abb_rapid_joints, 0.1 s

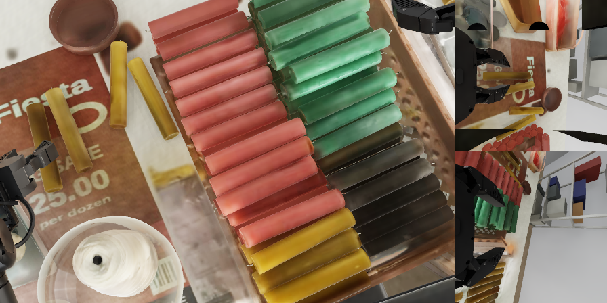R joints 5 -15 -20 -140 11 75 49, 475 -338 308, 77 23 -60, 28 -96 0, 108. L joints -3 18 9 -107 11 74 -13, 477 326 84, 52 -8 -85, -4 -100 7, 53. Camera 166 55 943, 23 -8 -97, -32 -95 0
T_ROB_R: MoveAbsJ [5.1,-15.1,-20.5,-139.9,10.7,75.0,48.9], vmax, fine, tool0;
T_ROB_R: g_MoveTo 107.8;
T_ROB_L: MoveAbsJ [-2.7,18.0,9.2,-106.5,11.4,73.7,-13.0], vmax, fine, tool0;
T_ROB_L: g_MoveTo 53.3;

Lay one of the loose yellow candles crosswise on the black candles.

T_ROB_L: MoveAbsJ [-3.0,18.1,8.8,-105.9,11.5,73.4,-12.9], vmax, fine, tool0;
T_ROB_L: g_MoveTo 53.1;
